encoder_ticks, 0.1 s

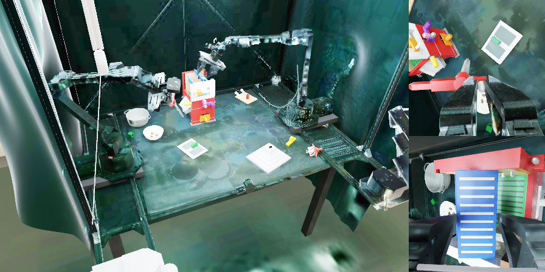R joints -32 5 2 6 45 61, 251 -25 248, 26 54 -80, -1 -83 -56, 46. L joints -28 -41 34 29 73 4, -18 227 297, 20 -58 -79, -75 42 -51, 7. Camera -1021 484 936, 73 -30 -62, -38 -93 0
1682,2104,2074,2116,2562,2737,46,1726,1576,2431,2378,2873,2097,7

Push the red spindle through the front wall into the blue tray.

1688,2115,2062,2097,2590,2752,0,1726,1576,2431,2378,2873,2097,0
